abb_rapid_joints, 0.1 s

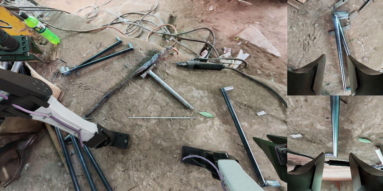R joints -73 71 53 -73 -12 87, 117 -380 118, 19 8 -98, -34 94 1, 46. L joints 47 123 138 -84 -14 -64, 306 570 222, 6 42 -91, 91 35 22, 41. Camera 94 6 551, 28 16 -95, 17 -98 -11
T_ROB_R: MoveAbsJ [-73.1,70.8,52.6,-73.1,-11.5,86.8], vmax, fine, tool0;
T_ROB_R: g_MoveTo 46.2;
T_ROB_L: MoveAbsJ [46.9,122.9,138.0,-84.3,-14.0,-64.1], vmax, fine, tool0;
T_ROB_L: g_MoveTo 41.0;

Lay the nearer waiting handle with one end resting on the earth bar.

T_ROB_R: g_MoveTo 45.6;
T_ROB_L: MoveAbsJ [43.6,124.5,134.6,-85.1,-11.3,-68.9], vmax, fine, tool0;
T_ROB_L: g_MoveTo 41.7;
